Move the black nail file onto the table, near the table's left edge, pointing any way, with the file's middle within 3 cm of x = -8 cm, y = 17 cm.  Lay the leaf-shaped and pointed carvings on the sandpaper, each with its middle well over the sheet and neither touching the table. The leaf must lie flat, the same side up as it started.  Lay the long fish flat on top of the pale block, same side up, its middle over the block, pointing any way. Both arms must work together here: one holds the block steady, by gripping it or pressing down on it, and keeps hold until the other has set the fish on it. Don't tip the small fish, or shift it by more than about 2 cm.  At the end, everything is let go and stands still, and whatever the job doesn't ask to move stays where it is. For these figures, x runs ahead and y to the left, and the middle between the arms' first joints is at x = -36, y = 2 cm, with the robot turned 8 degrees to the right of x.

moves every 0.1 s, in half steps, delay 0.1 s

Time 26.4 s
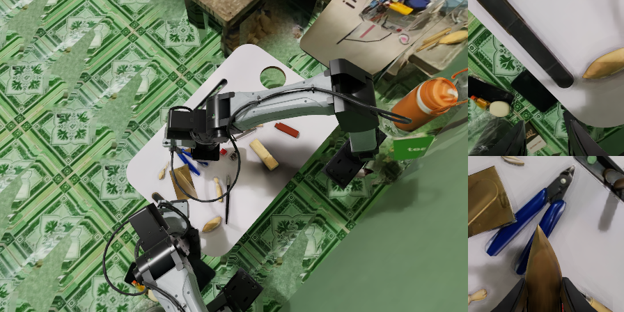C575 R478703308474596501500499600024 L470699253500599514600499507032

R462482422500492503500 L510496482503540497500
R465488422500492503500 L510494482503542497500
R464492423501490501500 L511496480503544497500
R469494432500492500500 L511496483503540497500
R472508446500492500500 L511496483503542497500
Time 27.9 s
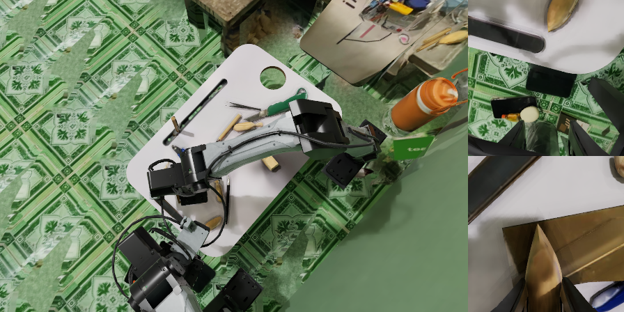C575 R471713284480598498484499599024 L472696243505599515589502454032

R482502490 L507500499501506496500
R486500491 L508500500501506496500
R490502493 L508500500501504496500
R493500493 L508500500500504494500
R493500493 L508500500500504494500
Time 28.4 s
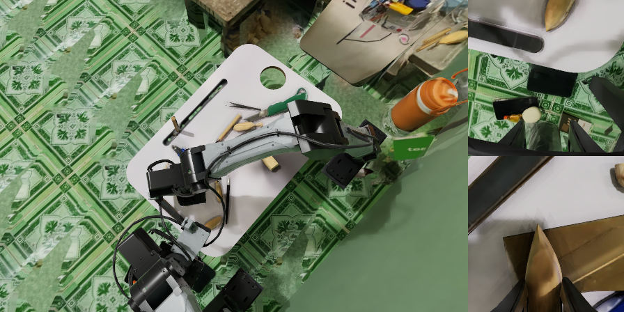C575 R469714284478598498484499599024 L472695243505599515588503452032

R493498493 L508500500500504494500
R493498493 L508500500500504494500
R493498493 L508500500500504494500
R493498493 L508500500500504494500
R493498493 L506500503501504496500
R493498493 L503500503
R493498493
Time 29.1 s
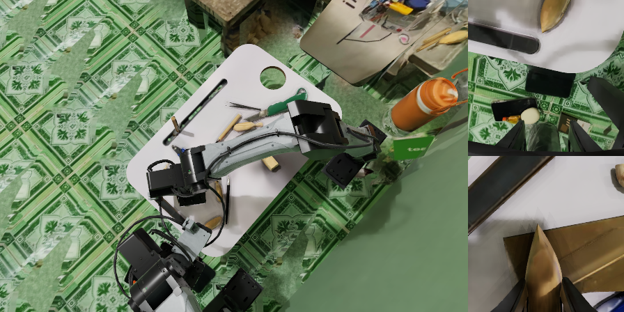C575 R469714284478598498484499599024 L473695243507599515587502450032

R492498494
R492496497
R490492499
R490490499
R490490499
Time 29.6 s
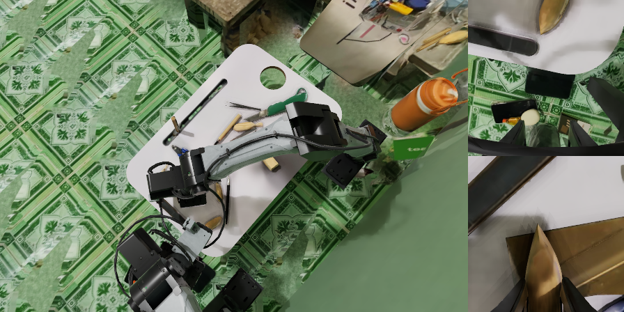C575 R470715283479598498484499599024 L473695243508598516586501450032

R490490499
R490490499
R490490499
R492492500
R496494501
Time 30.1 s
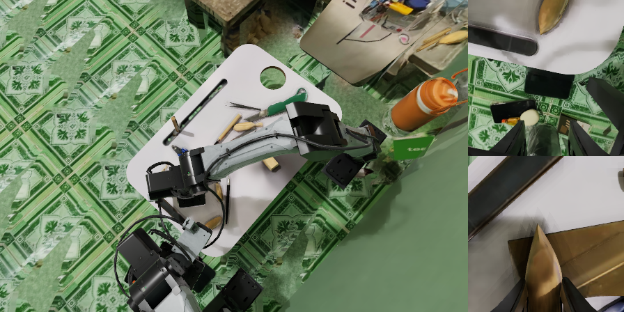C575 R469714283478598497484499599024 L473696243508598515587501450032

hold
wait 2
R497504503501500499500
R494510503501502496500
R496512504
R501514504501502493500
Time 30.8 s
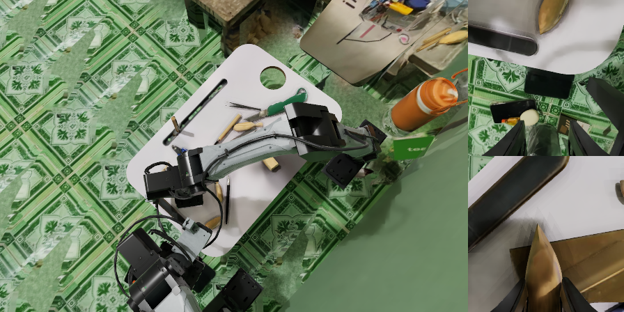C575 R467714283477597497484499599024 L473696243508598515587501450032

R503508506501502496514
R503504506500502497512
R503502506500502497506
R503502506
R503502506
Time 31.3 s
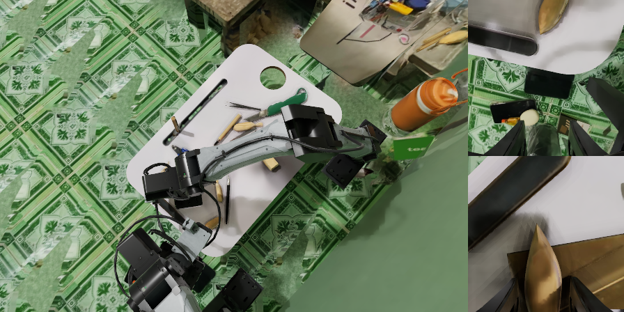C575 R467715282479598498484499599036 L473696243508598515587501450032

R506504506
R494476503499502504500 L510502516503508500508
R484446501497502511500 L520506531504516499508
R479430498497502517500 L527506538506520497500
R493418507493506516500 L535510552508526497500
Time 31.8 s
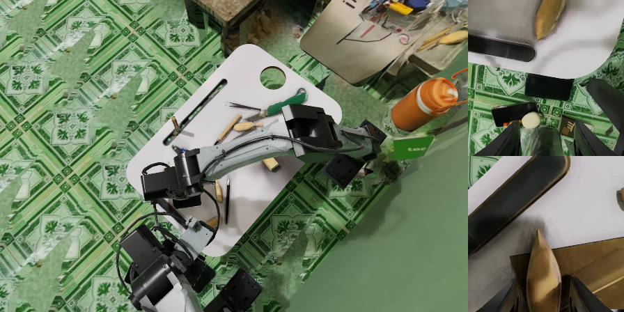C575 R466714282477597497484499599036 L474696245509598516584501446039

R511408514487508513500 L542510562510530499500
R531410526479518513500 L549516567510534499500
R554430537469524508500 L551518565510534499500
R565458546462530507500 L548528557507532499500
R570474546459532504500 L544538550506532500500
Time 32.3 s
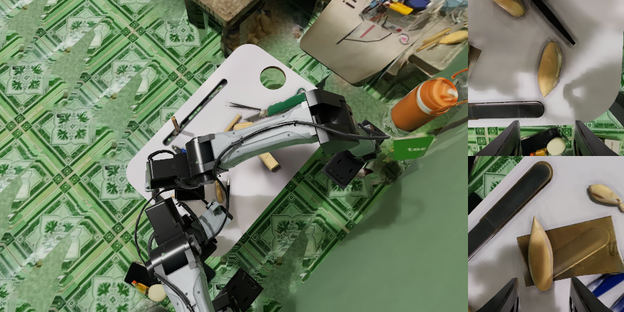C575 R468703284470595493489504599036 L481698257512597520570506428039

R575478539458530503495 L534548528503526500500
R573476534456530504495 L527556507500522500500
R572474533456530504494 L518550493497516500500
R572474533455530503494 L514540492496512499500
R573476531453530504494 L513526493496508499500
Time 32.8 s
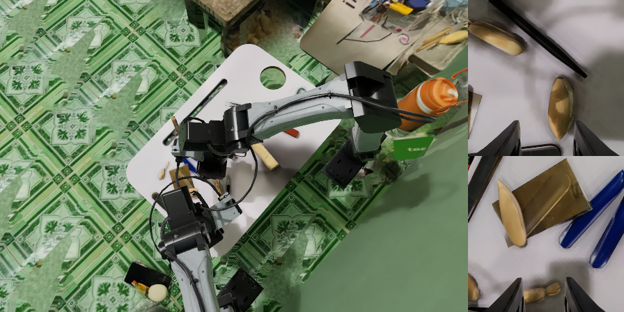C575 R482701295463590477511529595029 L485706265514596522558510419039

R572478530455528505494 L513518493497506497500
R573480529455528505494 L513514493499506499500
R573482529455528505494 L513512493
R575482527455526505494 L511512494
R573482526455526505494 L511510494
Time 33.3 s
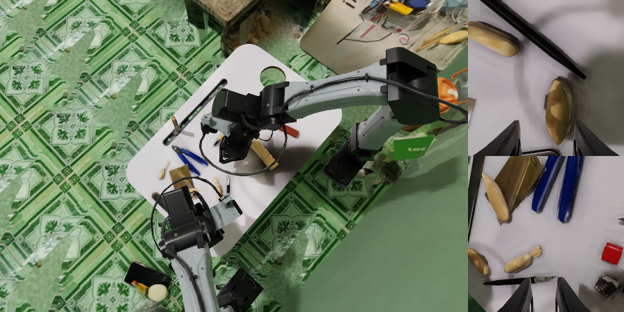C575 R494699304453581465529551581017 L486707265515597521557509418039

R572482524455526505494 L511510494
R572482524455526505495 L511510494
R569484524453524507495 L511510494
R568484523455524508495 L511510494
R565494520458520508495 L509510494
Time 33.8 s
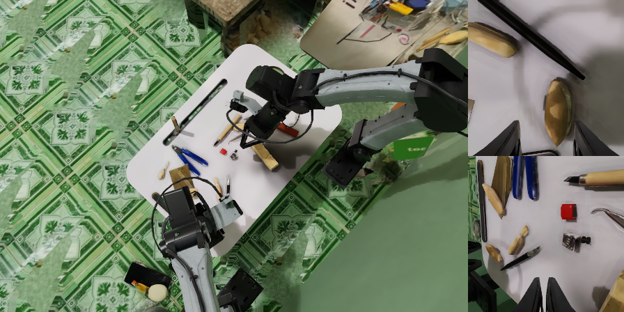C575 R507698313443570458543569558004 L486708264515597521556509418039

R558498513462516510500 L507506496
R547502504469512511500 L503502497
R533506496479506510500
R523510492486500508500
R517514492491498506500
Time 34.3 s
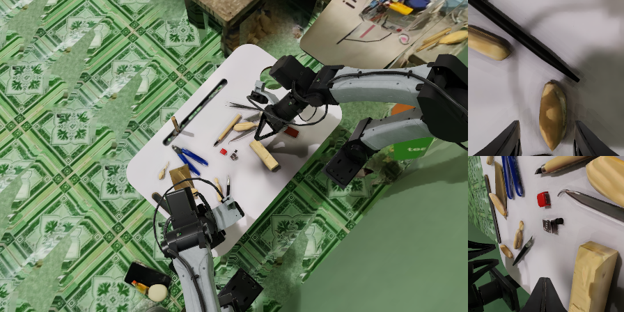C575 R515700318436561454547579539000 L487709264516597520555509417039

R517518492493498504500
R517518492494498503500
R516518493494498503500
R513520493496496504500
R513522490496496504500
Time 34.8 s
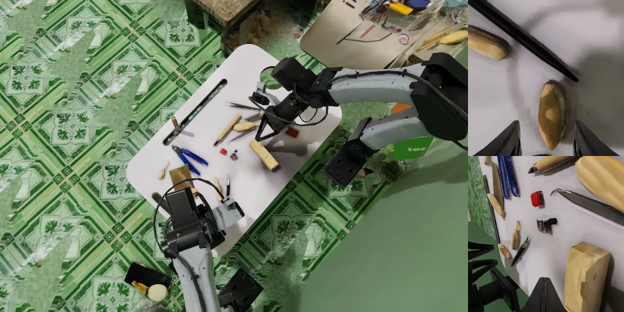C575 R516702318435560453547580537000 L487709264516597520555508417039

R514516489497496503500
R516508490
R513504490
R513504490
R513504490
R513504490
R513504490
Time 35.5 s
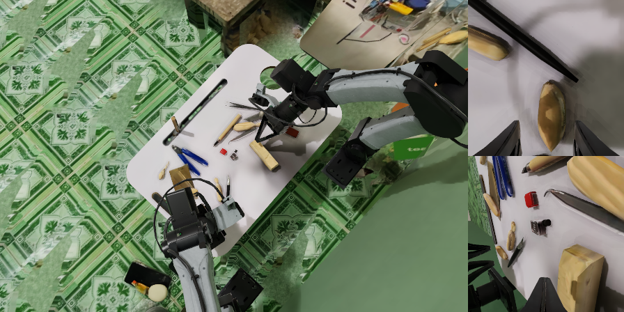C575 R516704318435559453547580537000 L487709264516597520555508417039

R510500493
R506496497
R501494499
R500496500
R500496500
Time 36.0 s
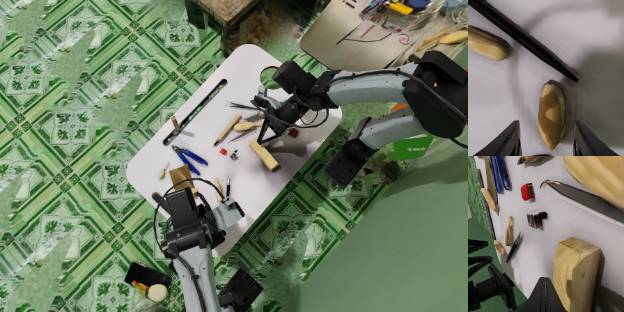C575 R517705317435559451546581537000 L487709264516597520555509417039

R503496500
R503496500
R503496500
R500496500
R500496500
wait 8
L499506499497498500500
L497512497494498497500
L496516496492496497500
L494520494490496496500
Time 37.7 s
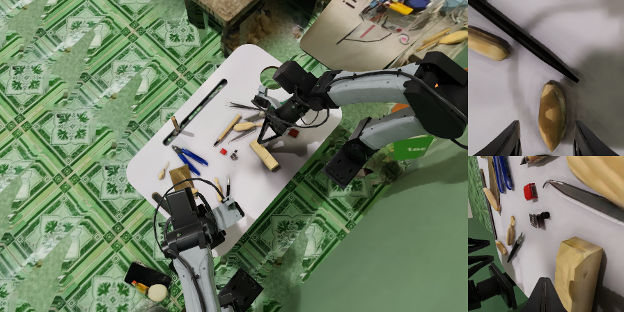C575 R517705317435558451545581537000 L487709264516597520555508417039

L493522493489494497500
L493520493490496496500
L493522493490496496500
L493522496490496496500
L493520496492494497500
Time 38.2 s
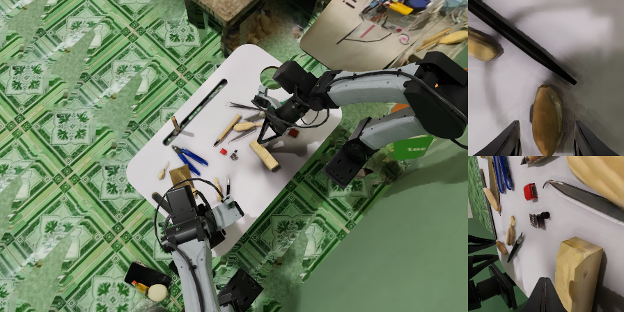C575 R517705317435558451545581537000 L487712263518597516555503417039

L493520496492494497500
L493522496490496499500
L493522493489496497500
L494522491489496497500
L494520491489496497500
